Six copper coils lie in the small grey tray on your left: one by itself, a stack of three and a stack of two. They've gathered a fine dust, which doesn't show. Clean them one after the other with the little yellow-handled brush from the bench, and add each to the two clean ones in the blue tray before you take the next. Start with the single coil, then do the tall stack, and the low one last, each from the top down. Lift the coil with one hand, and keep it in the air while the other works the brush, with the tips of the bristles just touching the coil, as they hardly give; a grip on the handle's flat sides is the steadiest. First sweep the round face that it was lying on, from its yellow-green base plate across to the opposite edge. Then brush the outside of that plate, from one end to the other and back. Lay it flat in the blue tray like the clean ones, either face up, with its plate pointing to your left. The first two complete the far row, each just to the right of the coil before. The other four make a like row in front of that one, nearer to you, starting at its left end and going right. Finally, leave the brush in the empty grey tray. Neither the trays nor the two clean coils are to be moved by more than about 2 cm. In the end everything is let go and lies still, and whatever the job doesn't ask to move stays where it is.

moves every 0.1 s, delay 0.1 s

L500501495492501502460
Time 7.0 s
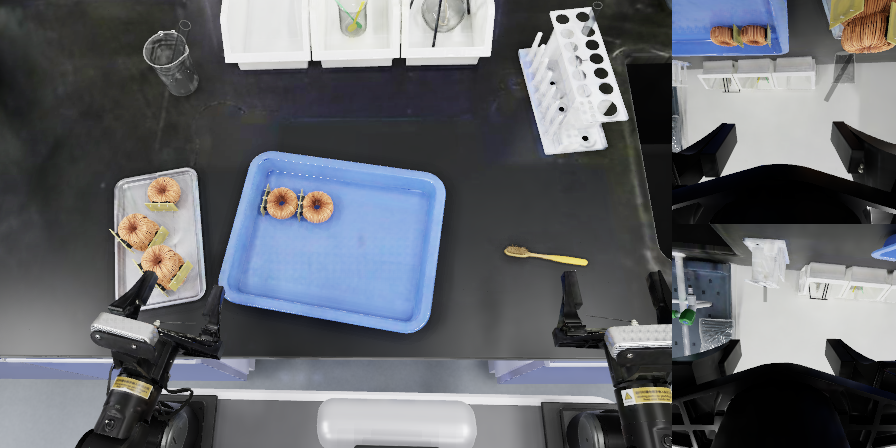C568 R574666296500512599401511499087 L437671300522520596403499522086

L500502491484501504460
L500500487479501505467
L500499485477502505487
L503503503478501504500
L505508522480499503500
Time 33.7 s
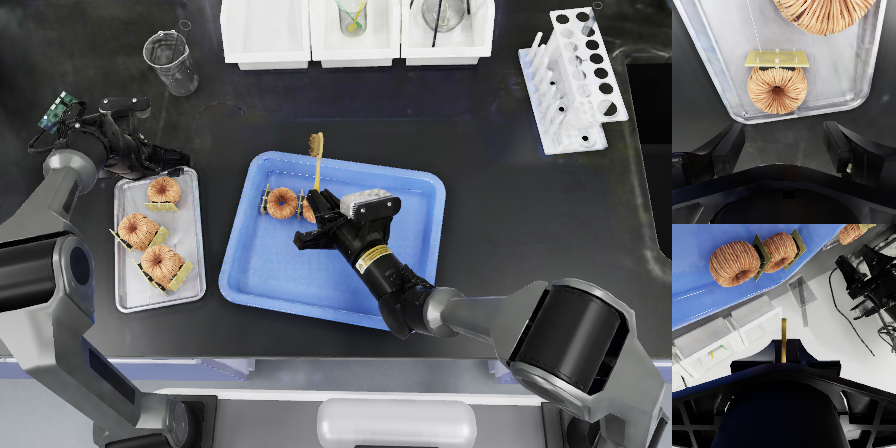C568 R480681334445519582423452459004 L408702359497595532400496501071

R500493501503501502498 L505519477490502497500
R501497501 L505519477490502497500
L505518477490502498500
L505518477489502498500
R501502500 L505518477489502498500
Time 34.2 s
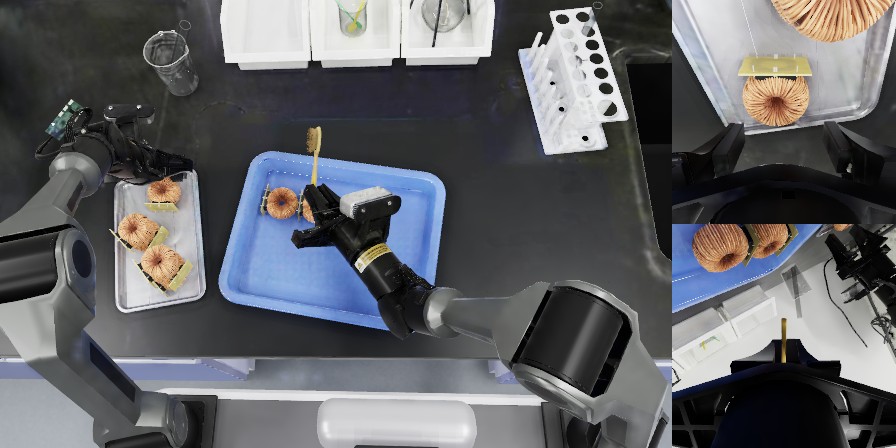C568 R480678335445514582424452457004 L407707359497595532400496502071

L506515476490502498500
L506511476490502498500
L506509476490502498500
L506508476490502498500
L505508476490502498500
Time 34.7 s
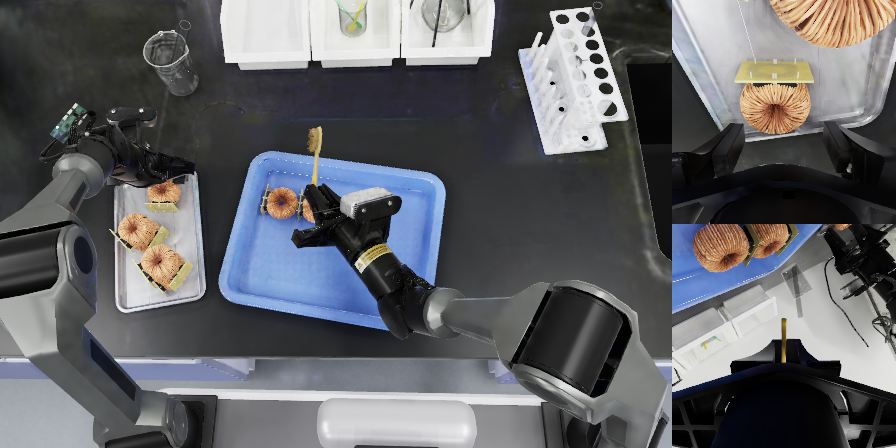C568 R480678335445514582424451458004 L407709359497595532400496501071

L505508476490502498500
L505506479491502498500
L504504483492502498500
L503501488494501498500
L502500493497500499500
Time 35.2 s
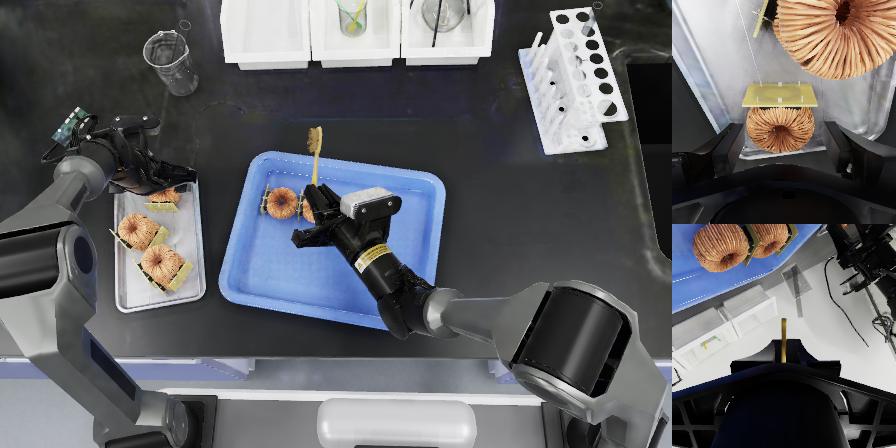C568 R480678335445514582424451458004 L408711354499597526400498503071

L501499497
hold
hold
hold
hold
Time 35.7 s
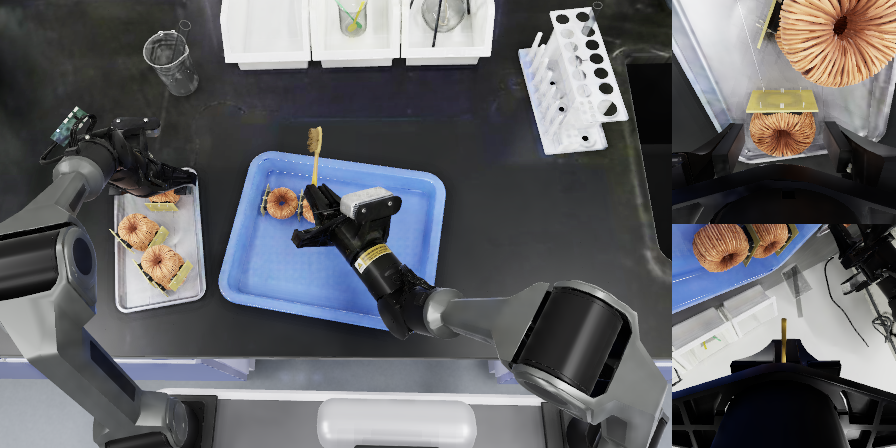C568 R480678335445514582424451458004 L409711353499597524400498504071

L500500499499500500460
L500500500499500500460
L500500500500500500460
L500500501500500500460
L500500501500500500460
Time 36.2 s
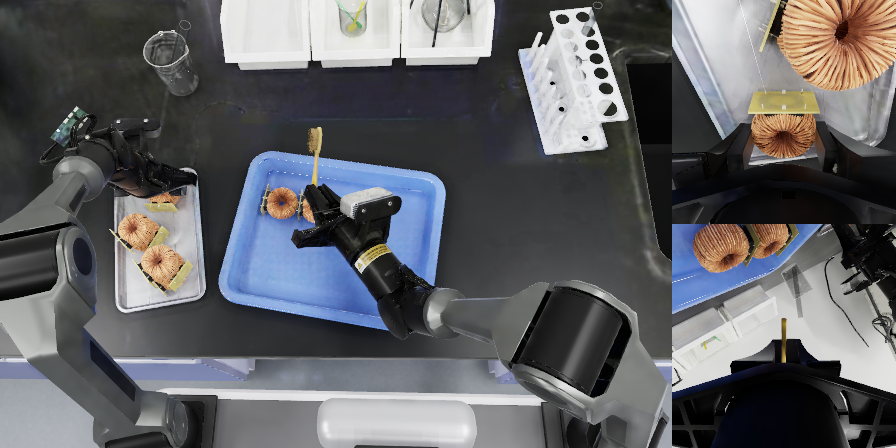C568 R480678335445514582424451458004 L409711353499597524400498503053

L499500501500500500460
L503483500501499497490
L507465500501497495490
L518455500502493489490
L526449504505490485490
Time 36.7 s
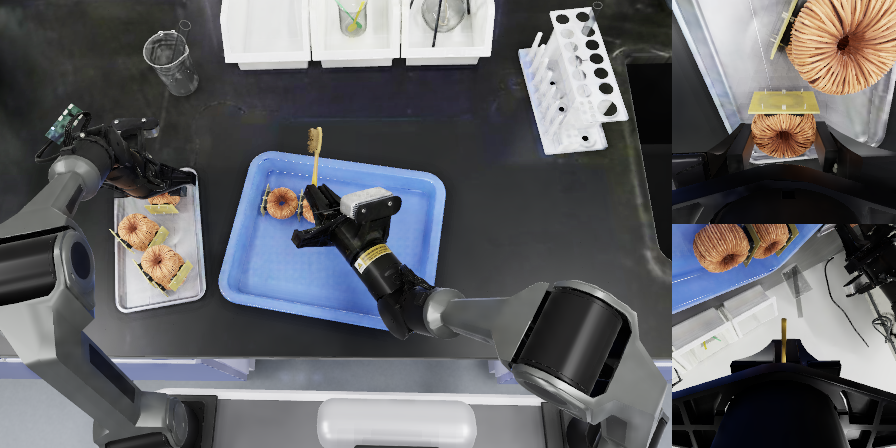C568 R480678335445515582424451458004 L411707351502598521400502501053

L534455505506487481490
L539461503505487480490
L541465503504487479490
L543466502504487479490
L545467502504487478490
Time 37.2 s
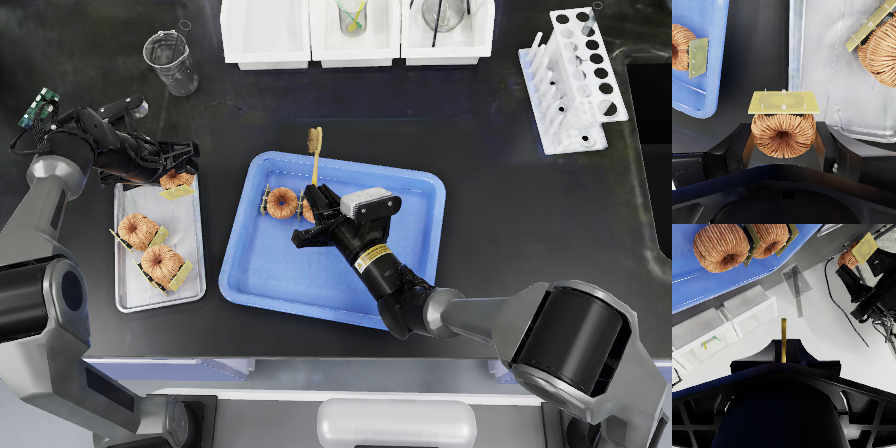C568 R480678335445515582424451458004 L423692351520594528405525484053

L546468501504487478490
L547469500504487477490
L547469499503487477490
L546468501504487477490
L546467503504486477490
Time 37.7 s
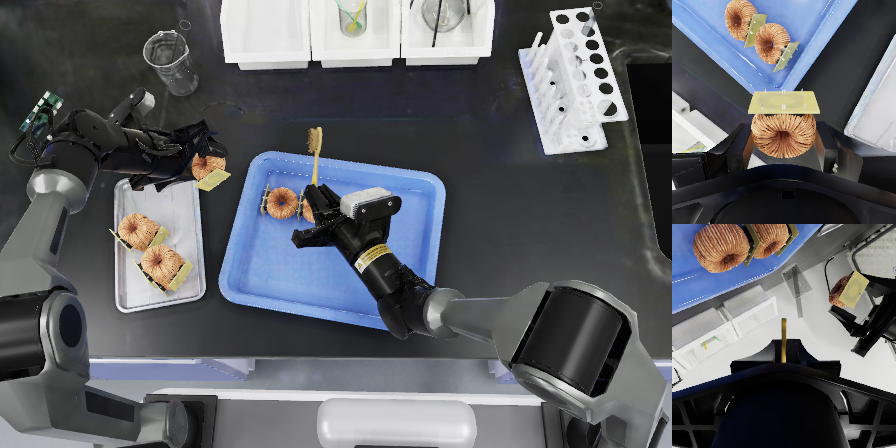C568 R480678335445515582423451458004 L439681350538585536419550469053

L545467504505485476490
L545466505505485476490
L544466505505485476490
L543465505504485476490
L543464505504484476490
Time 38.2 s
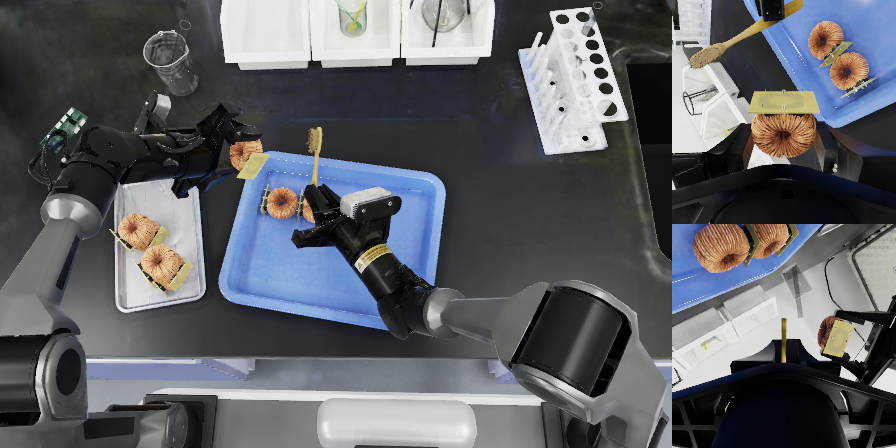C568 R480678335445515582423451458004 L456671349552571548442570458053

L542464505504484475490
L529473505503489482490
L515482506502493489490
L506489506501496494490
L502492506501497495490
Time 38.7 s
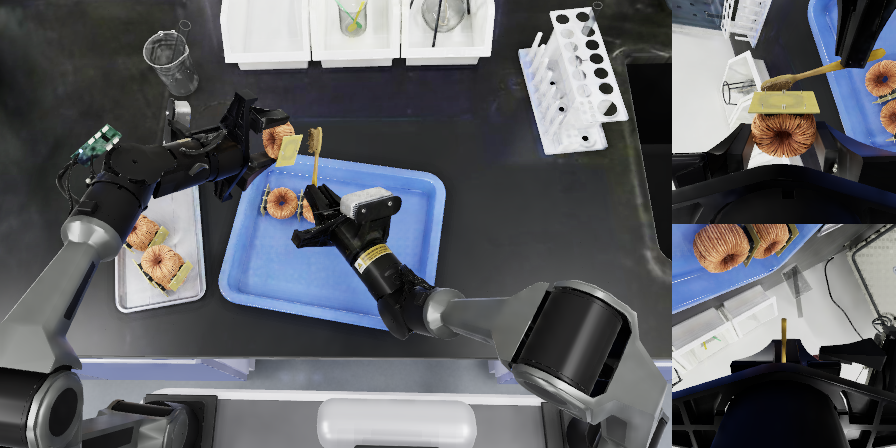C568 R480678335445515582423451458004 L468663348557559557463581454053

L503492506501498496490
L503492505502498496490
L502493505502498497490
L502494504
L502497502
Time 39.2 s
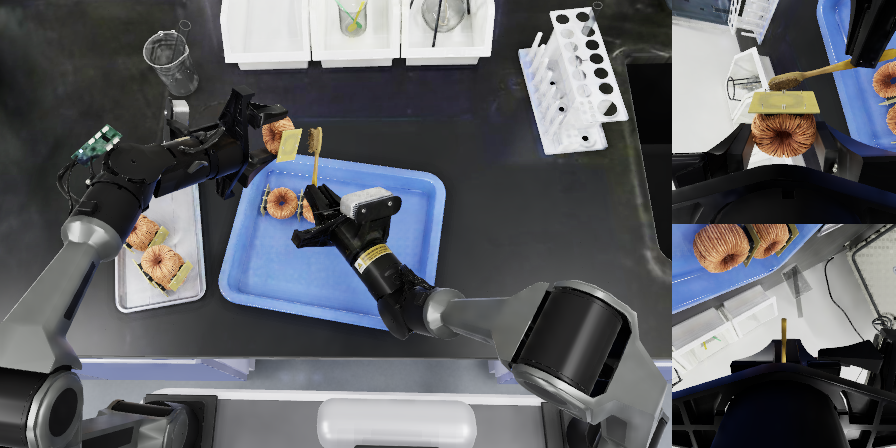C568 R480678335445515582423451458004 L469662350558557559467582453053

L501498501
hold
hold
hold
R493494497
R486489493
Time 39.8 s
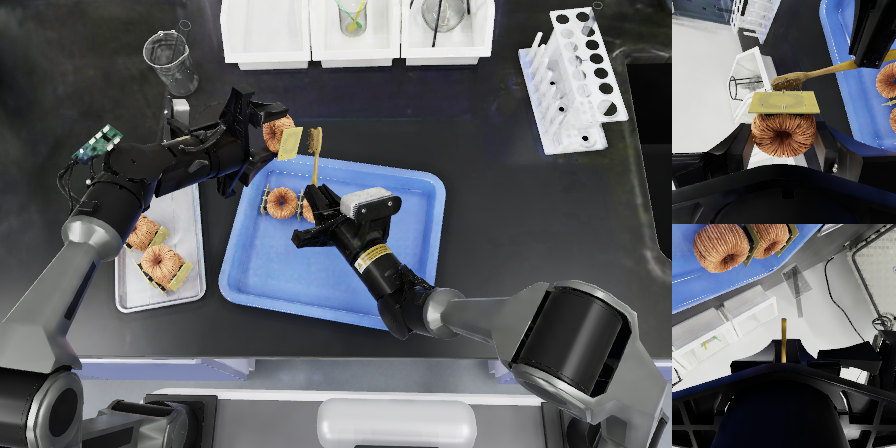C568 R480678335445515583423452458004 L469661350558556559468583454053

R485487493
R485487493
R490489496
R493490499
R493492503
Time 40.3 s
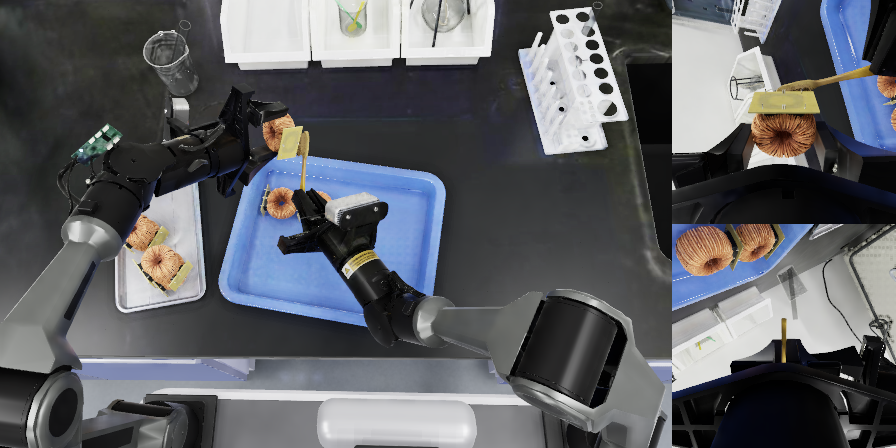C568 R476677332446515583423453458004 L469661350558556560468583454053

R491493506
R489495510
R487498514
R486500516
R486500518
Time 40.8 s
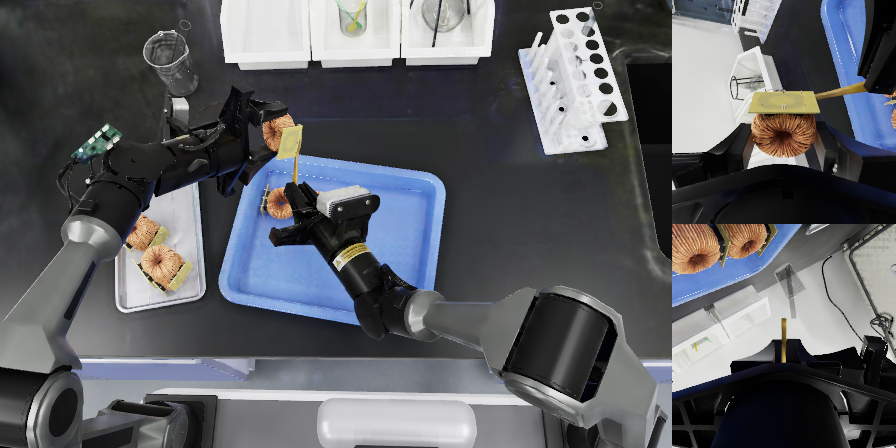C568 R472676335446515583423451459004 L469661350558556560468583454053

R487500518
R487499517
R488498516
R489497514
R492495511
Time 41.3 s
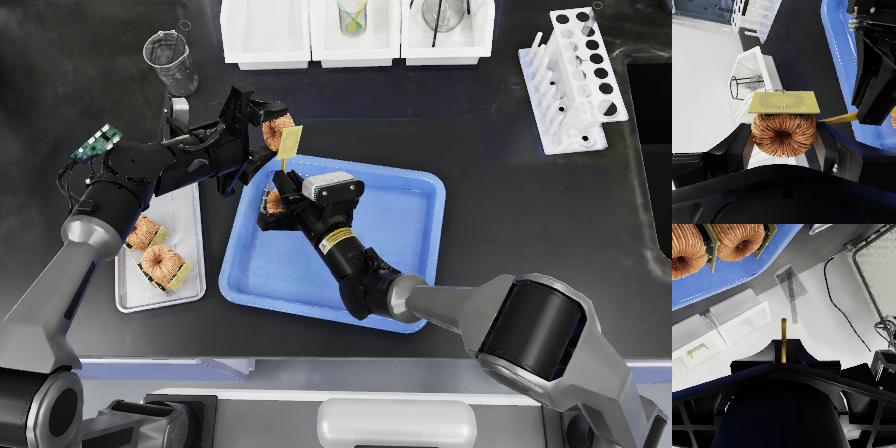C568 R468679341446515583423451459004 L469661350558556560468583454053

R494494509
R500496509
R505499511
R516493517506497495498
R526486522511496489498
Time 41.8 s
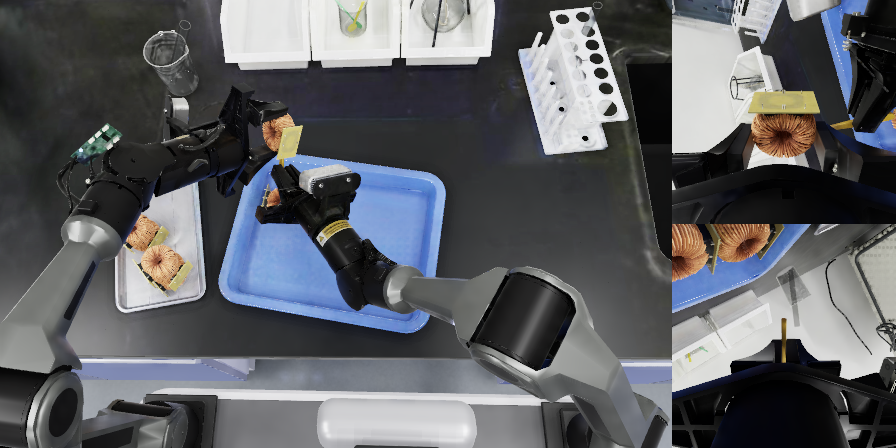C568 R467680345446516583422453458004 L469661350558556560468583454053

R522486517510497491498
R521477516512497490498 L500500500487489487490
R520471515514496488498 L501500500474478475490
R521465515517495485498 L501500500463470465490
R520462515518496484498 L500500500460467461490
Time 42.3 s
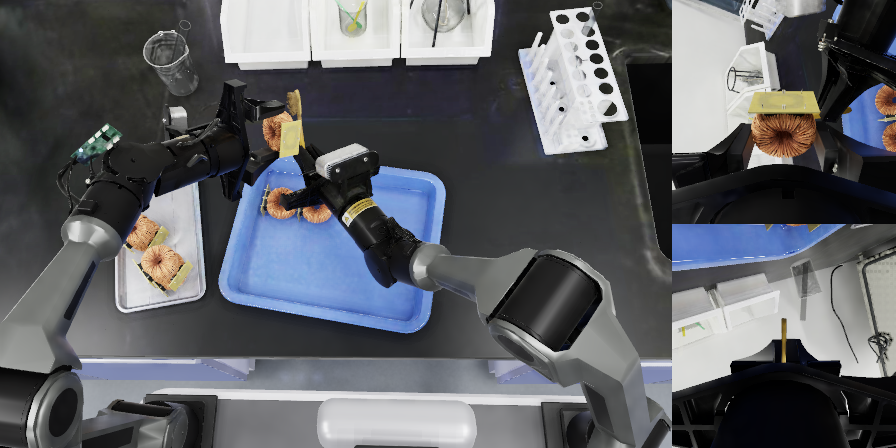C568 R476677352444513582419473448004 L469661350558556559488578438053

R516461513518496483498 L500500500460466461490
R514460511517496483498 L500501499460466461490
R513460511517496483498 L500501499459466461490
R513457512517496484498 L500501500460466461490
R509466509512498490498 L500501500472477473490
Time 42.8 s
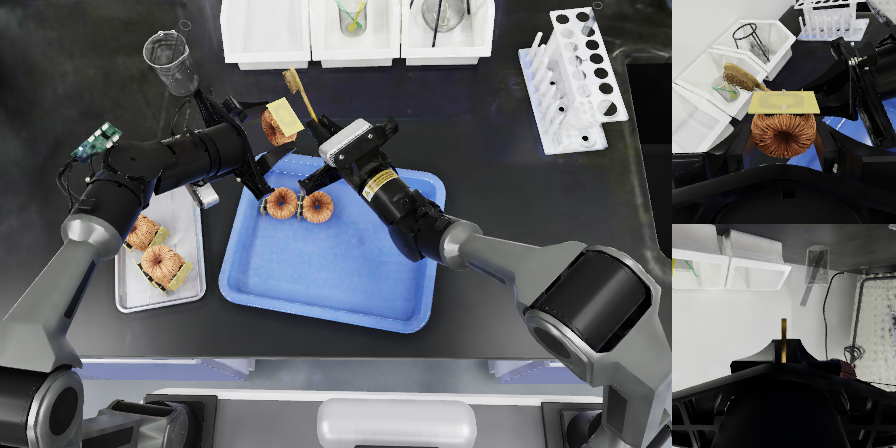C568 R482666357440509579421507439004 L470661348559557557555523420053

R509467508511499492498 L500501500485488486490
R509468508510499493498 L500501500494496495490
R510468509510499492498 L500501500497499498490
R508472508508500496498
R507474507507500497498
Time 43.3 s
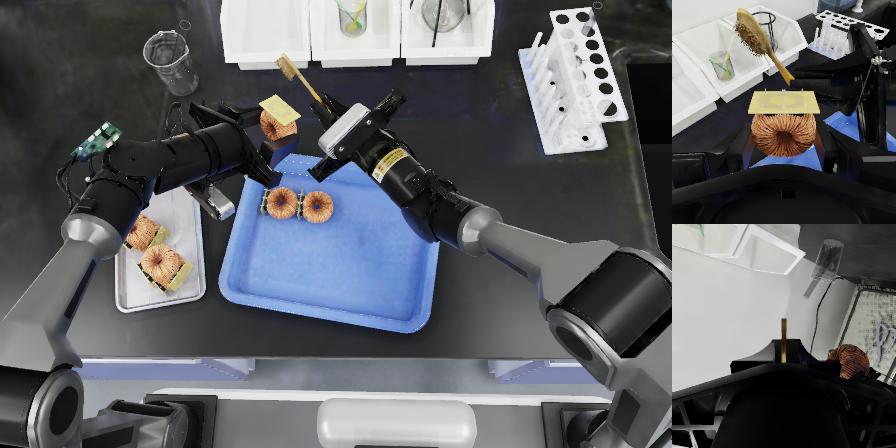C568 R484658359437508577427528438004 L471661348560556557569500428053

R507476506506500497498
R508476506506500497498
R508475506506500498498
R508475506505500498498
R508476506505501498498
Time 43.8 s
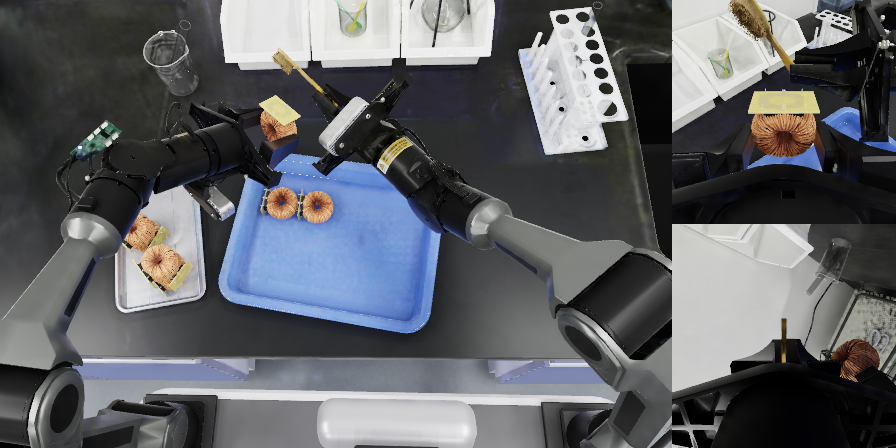C568 R484655360435507576431538438004 L471661348560557556569498428053

R508476506505501499498
R507479505518501483498
R507482505532501467498
R506483504542501455498
R506484504545501451498
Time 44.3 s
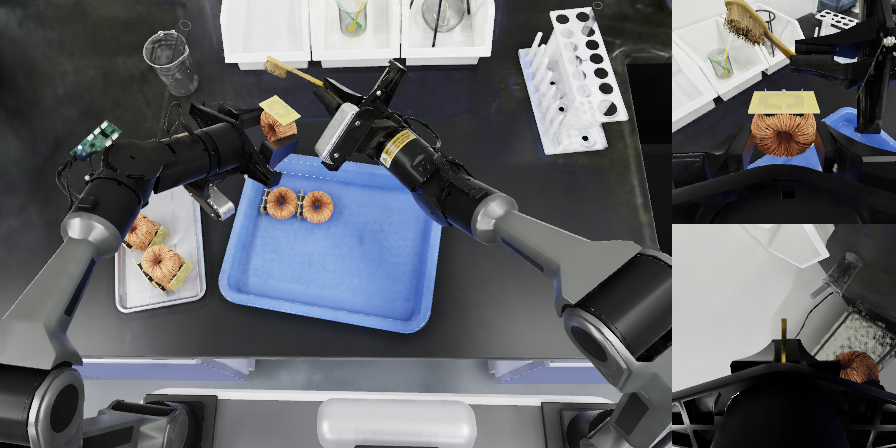C568 R485653361434507575448568448004 L471661348560557556569498428053

R506484504531501468498
R506484504516502485498
R506484504505502498498
R506484504502502502498
R506484504500502504498
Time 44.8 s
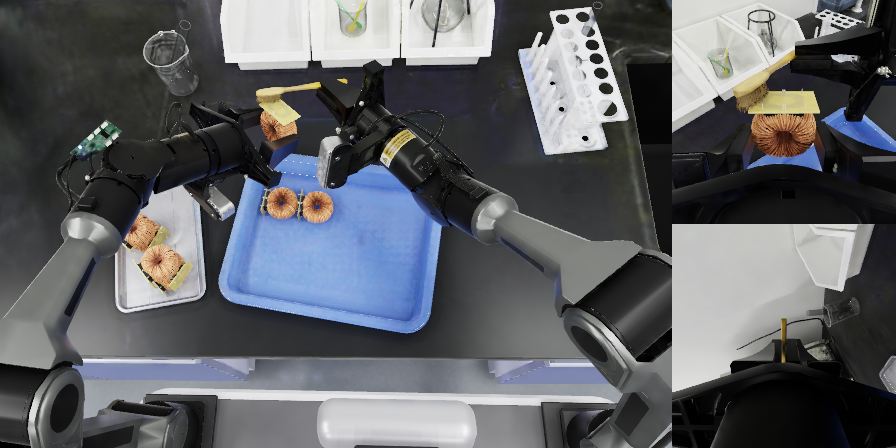C568 R485653361434508575482595474004 L471661348560557556569498428053

R506484504500502504498
R505487503500502504498
R503492502500501503498
R502497501
R501499501
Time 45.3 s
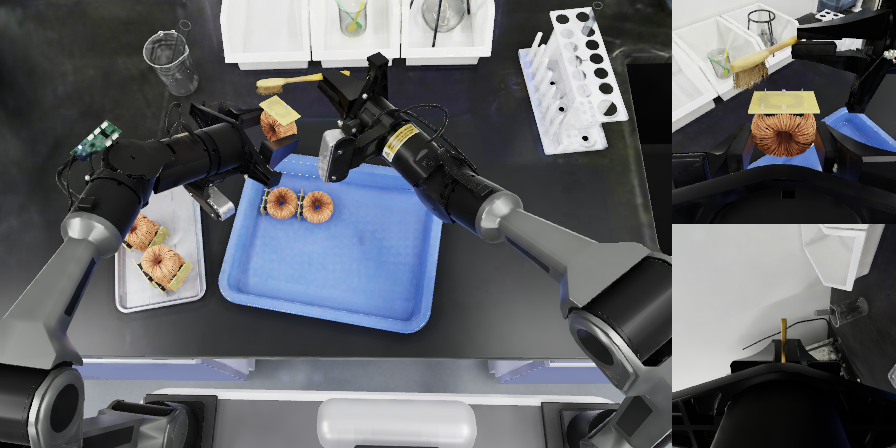C568 R486649361435505576480595476004 L471661348560557556569498428053

hold
hold
hold
R497507500
R493514500
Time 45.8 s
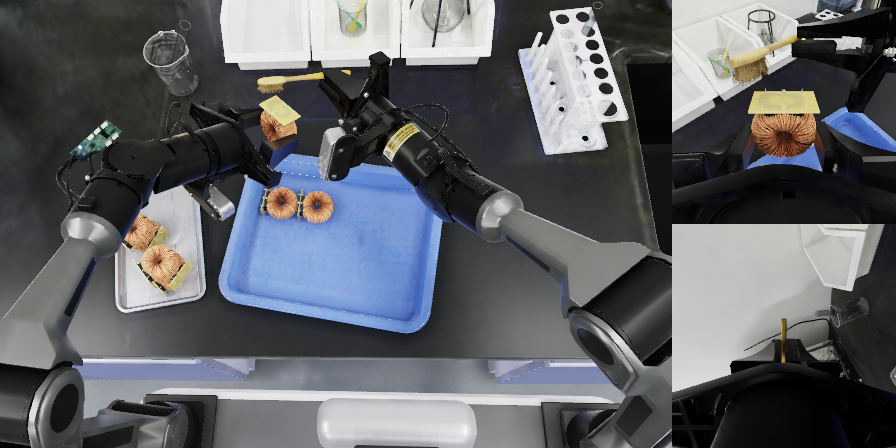C568 R486649362435505576479595475004 L471661348560557556569498428053

R492518498
R490522496
R492520495
R494518494
R500515491
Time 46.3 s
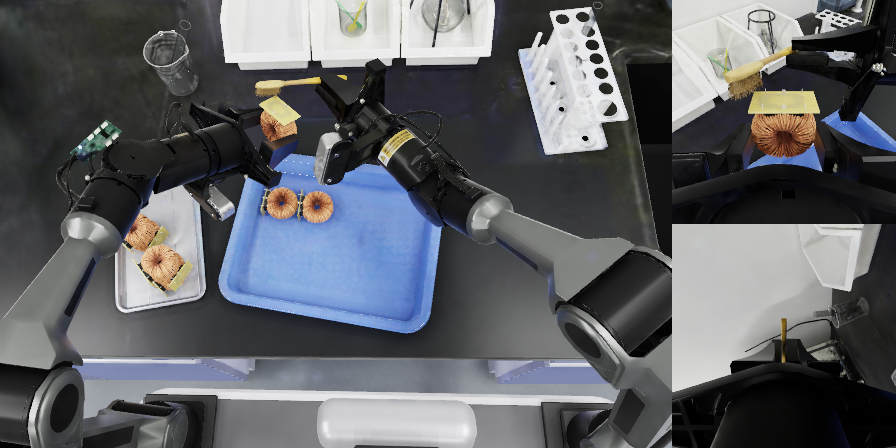C568 R485653362436504576477594476004 L471661348560557556569498428053

R504512487
R509509483
R513505480
R515505479
R516505480
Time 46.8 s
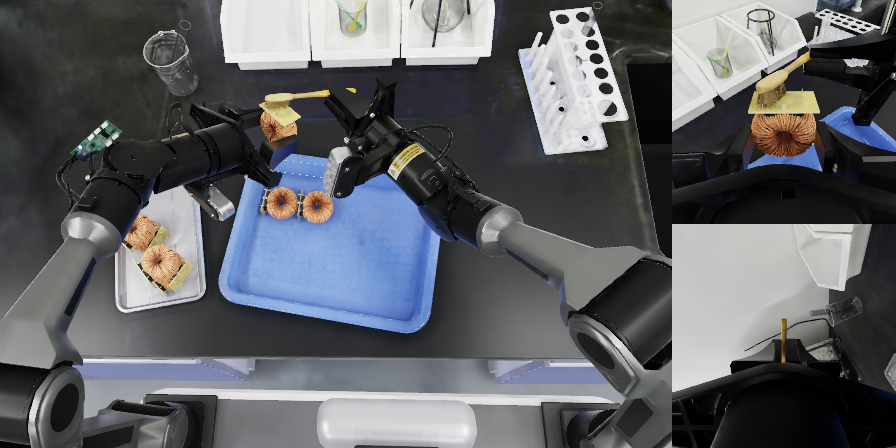C568 R489654357436504576477594475004 L471661348560557556569498428053

R513507484
R509509486500499498498
R502511492
R497513497
R490512504
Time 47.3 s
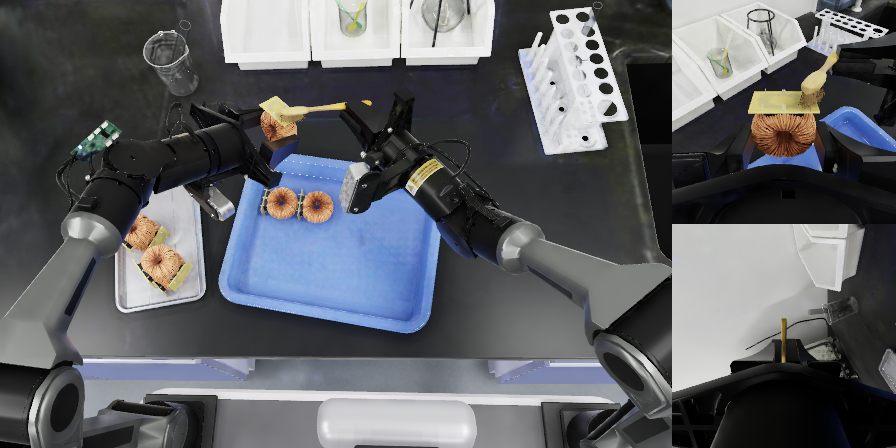C568 R493654352436504577477594476004 L471661348560557556569498428053

R484512510
R479511514
R477511515
R479512514499499497498
R480512513499499497498
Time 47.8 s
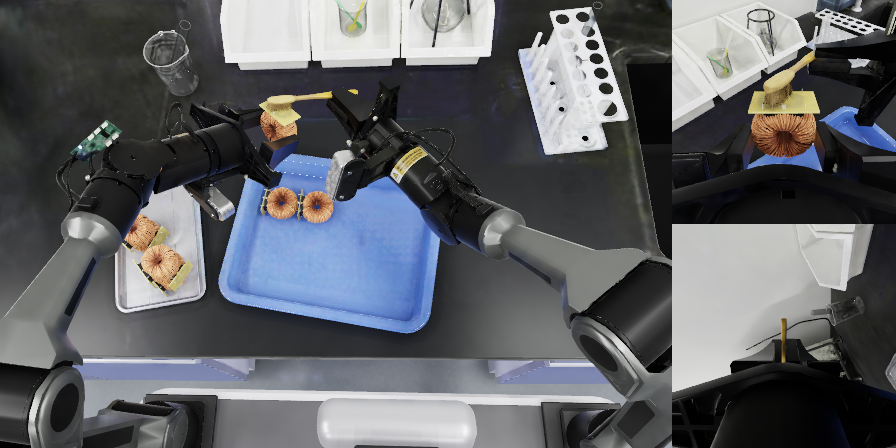C568 R488654358436503577476594477004 L471661348560557556569498428053

R485511509499499497498
R489510504499499497498
R496493505499499497498
R501477507499499497498
R502480505
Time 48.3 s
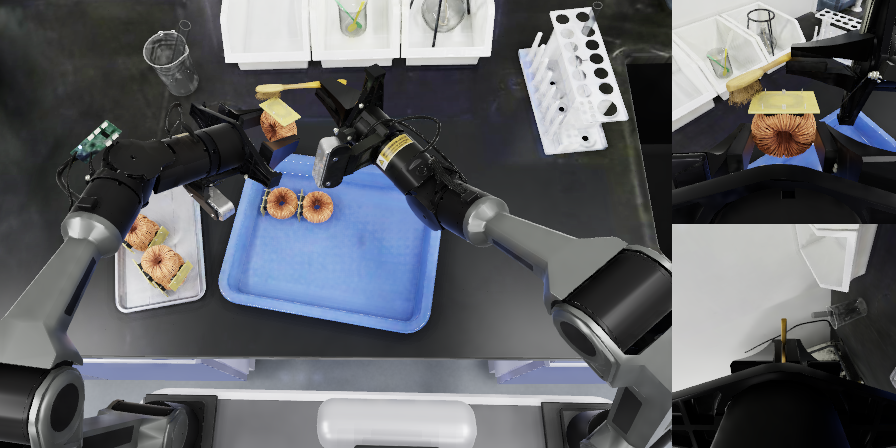C568 R485653362436504577477594475004 L471661348560557556569498428053

R502487502
R500497499
R499503499
R499503499
R499502499
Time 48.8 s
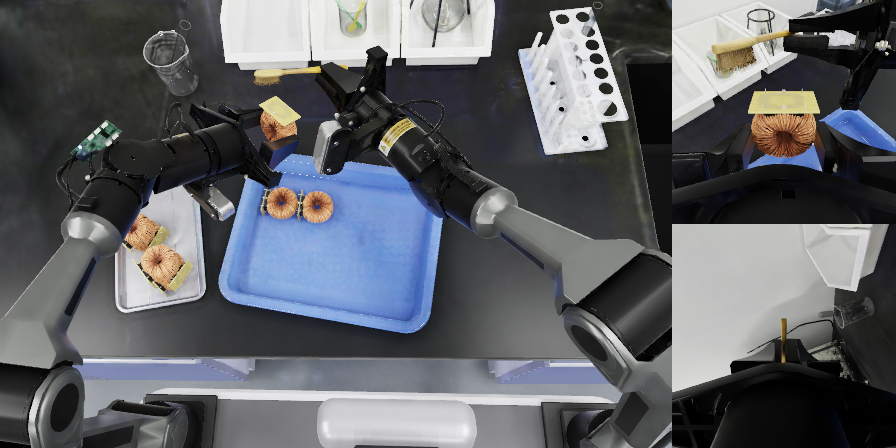C568 R485648363436505577477594475004 L471661348560557556569498428053

hold
R512493499 L500500500511508510490
R525484499 L500500500521517520490
R532480498 L500500500527522526490
R532485500496502506498 L499500499533528532490
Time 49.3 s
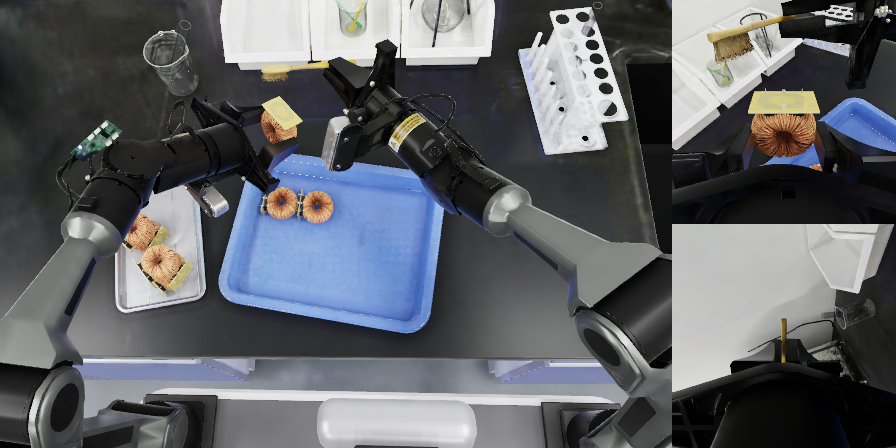C568 R490644363436504576478595476004 L471661348560557556559515421053

R530494502491505511498 L499500499538532537490
R530500505488507516498 L499500499542536541490
R531501506488508518498 L500500499544537543490
R533500506488509520498 L500500499544537543490
R534499505489509521498 L500500499544538543490
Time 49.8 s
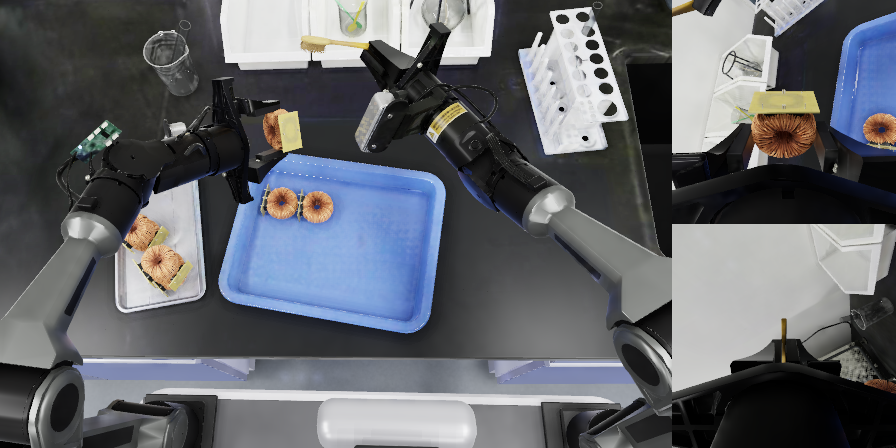C568 R502639365441502581461587470004 L469661350558557558497573432053

R534498505490509522498 L500500499544538543490
R534499505490509522498 L500500498545538544490
R534499504491509522498 L501500498545538544490
R535500503491509522498 L501501498545538544490
R535501502492509522498 L501501498545538544490
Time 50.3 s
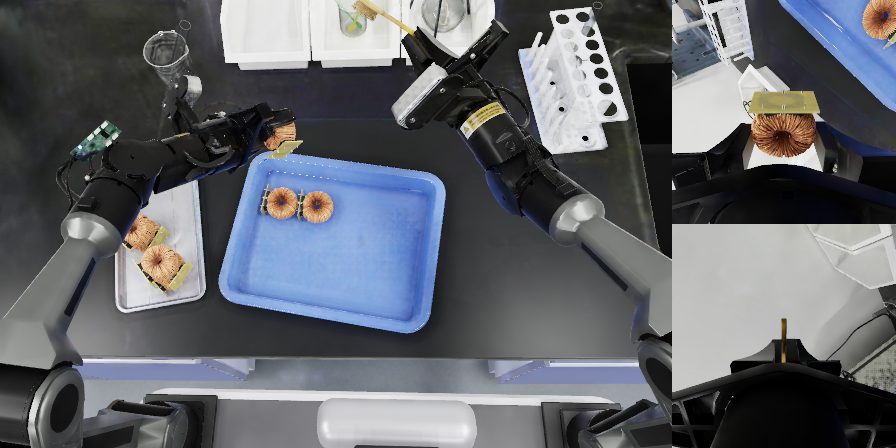C568 R516635366453497588434567467004 L469660351559555560430572503053

R536502502493509522498 L500502497545538544490
R536504501493509521498 L500502497544538544490
R536504501493509521498 L500502497544537544490
R536505500494509521498 L505510495528531533490
R536506499495510521498 L511519492513524525490
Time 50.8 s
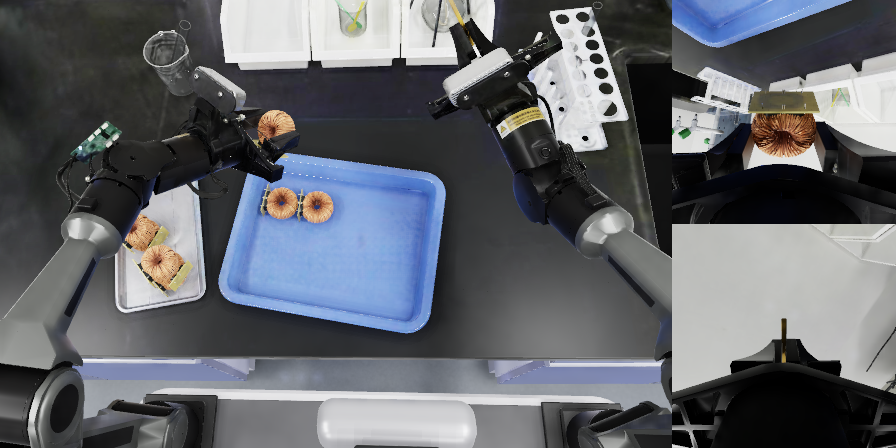C568 R531632366467493594413541473004 L470658351561553559429503570053

R536507498495510521498 L516526490500519519490
R536508498495510521498 L519530490496518517490
R537509497496509521498 L519531489494518517490
R537510496496509520498 L518531489494517517490
R524511498497506513498 L517530490494517517490
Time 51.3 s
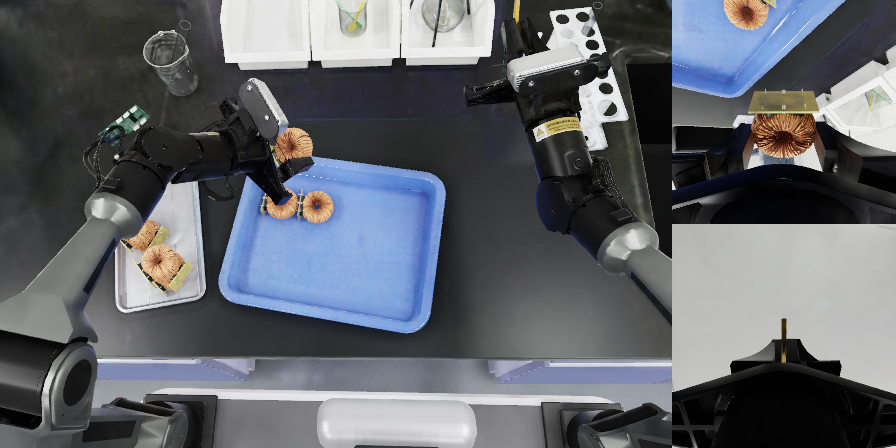C568 R547631364484490598402510485004 L477667348560567544453486587053

R511511501498503505498 L516530490494516516490
R502512502 L516529490495516516490
R500513503 L515529490495516517490
R499513503498500498498 L515528490495517517490
R499513503498500498498 L515528490495517517490
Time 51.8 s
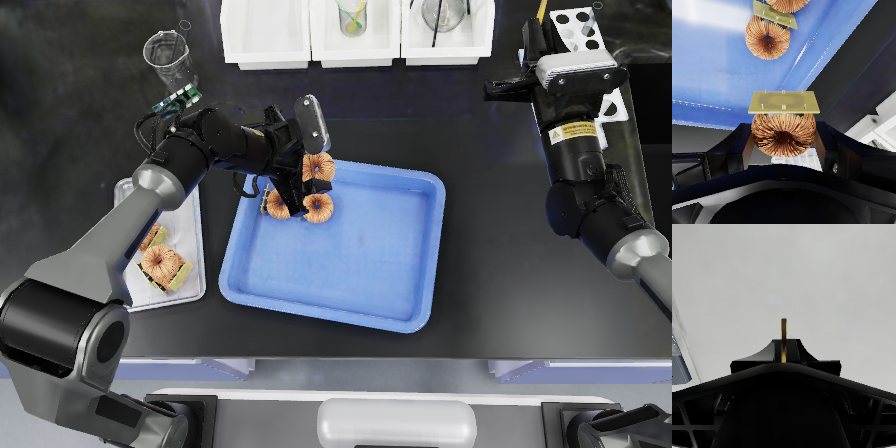C568 R552630364490489599401500490004 L485679344552582523478487597053

R499512503498500498498 L514528490496517517490
R498510503 L513528490496517517490
R498507502 L513528490496517517490
R499503501 L512527490496517518490
L509531490497515516490
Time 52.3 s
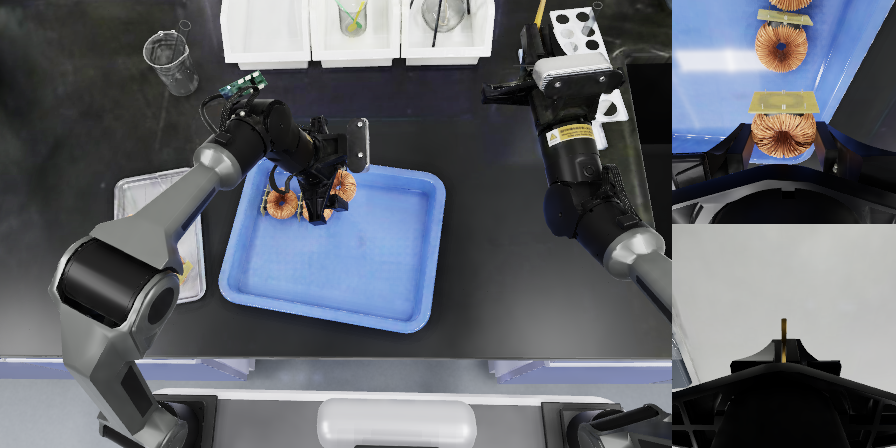C568 R552633364490491599401500490004 L493691340538592506503493600053

L506532491497512514490
L502528493498509511490
L499523496500506507490
L496518498501504505490
L495515499502503504490
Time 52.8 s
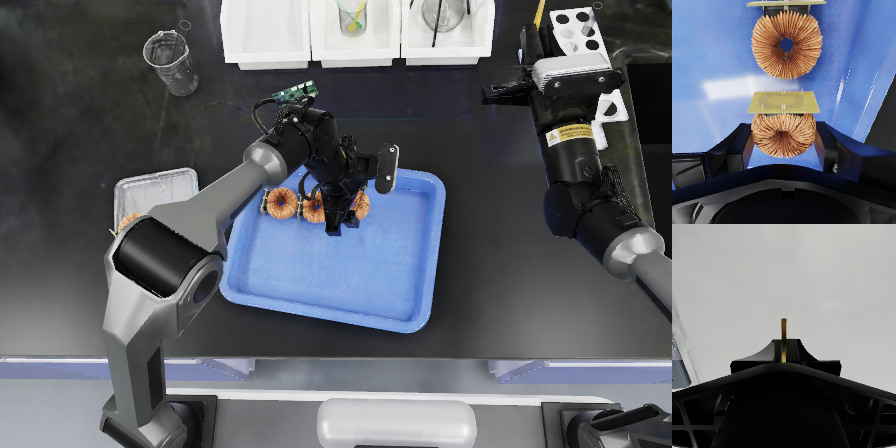C568 R552633364490491599401501490004 L497704338526596497516499599053

L495514499502503503490
L494511498502504503490
L494510498502504503490
L495509498502503503490
L496509499502503503490
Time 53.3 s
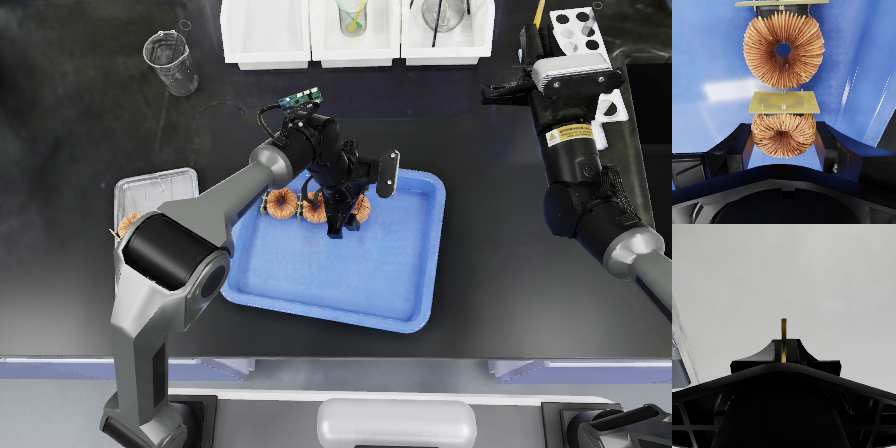C568 R552633364490491599401501490004 L497708339526597497516499599053

L496510499502503503490
L496509498502503503490
L496506498502503503490
L496503497502503502490
L495503497501503503490
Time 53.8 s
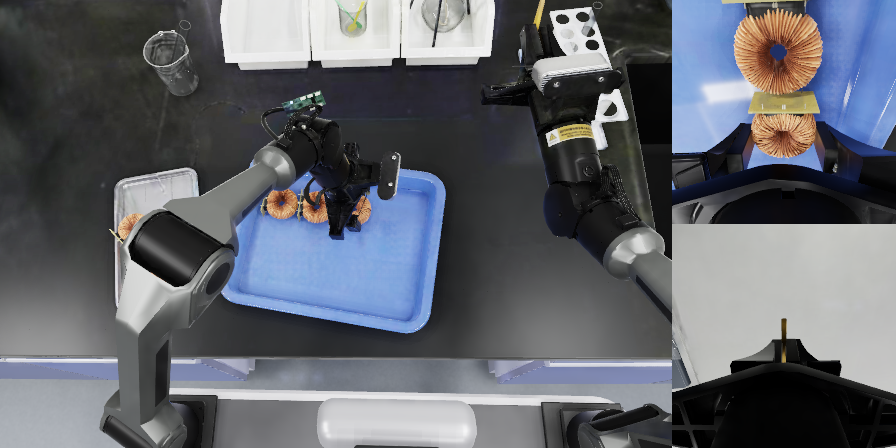C568 R552633364490491599401501490004 L498710339525597497516499599053

L495503497501503503490
L495503497501503503490
L495503497501503503490
L495503497501503502490
L495503497
L496502498
L496502498
L496502498
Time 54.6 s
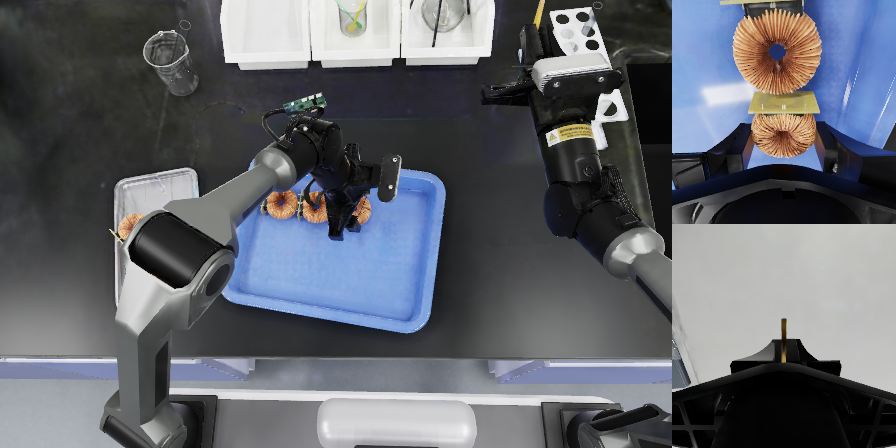C568 R552633364490491599401501490004 L498711339525597498518498598053

L497502498
L497502499
L498502499
L498502499
L499502499
L499501499
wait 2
L499501500500500501514
L500501500500500500511
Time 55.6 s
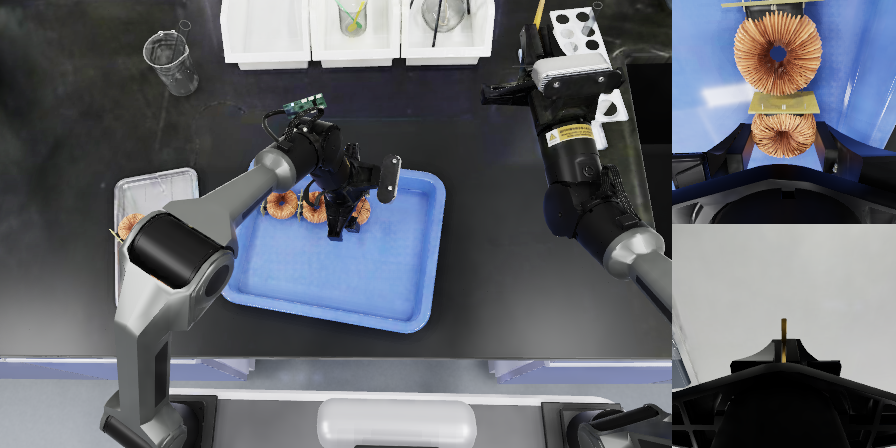C568 R552633364490491599401501490004 L497711339524597498519497598054

L499486500500499500508
L502468501500498499500
L503460501500497499500
L492458499501492498518
L479462496501487498518
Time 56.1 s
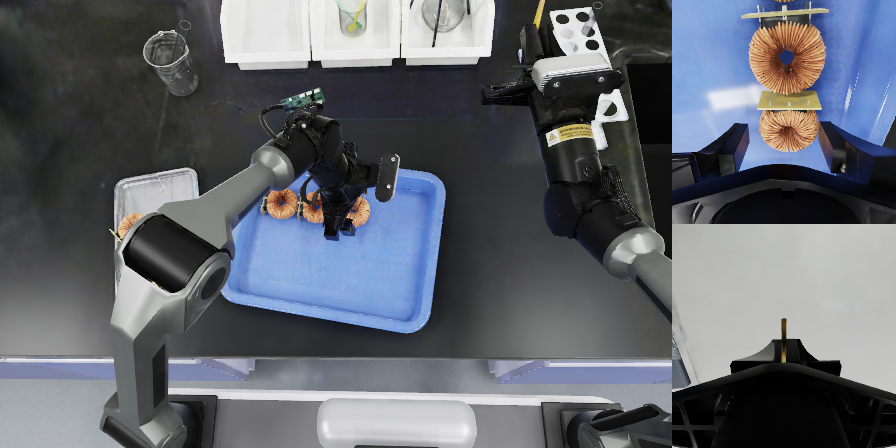C568 R552633364490491599401501490004 L496706337522598496518500598068

L473468494501485498509
L466477492500484499500
L463483490500484499500
L462487491501484498500
L475490496501489498500
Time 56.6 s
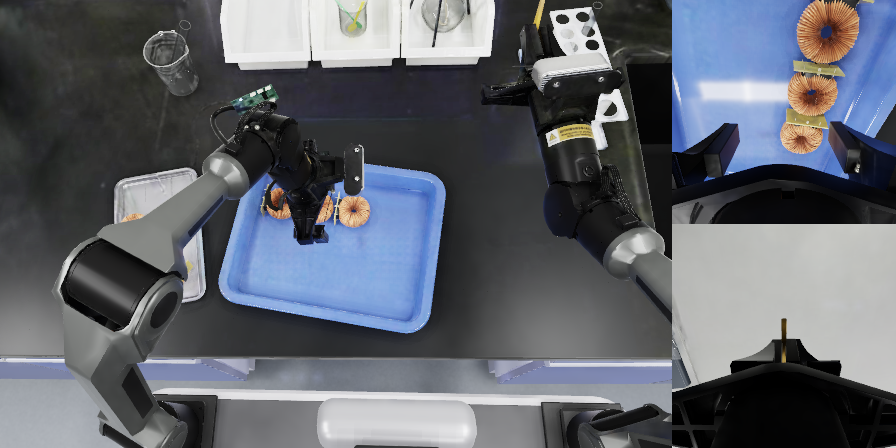C568 R552633364490491599401501490004 L482697333522598500500500600081

R486508499498497502498 L476491498502489498500
R474517498497494505498 L472491497502488498500
R464523498495492508498 L466491494502486498500
R472518498496494508498 L475492498502488498500
R473517496496494508498 L475492498502488499500
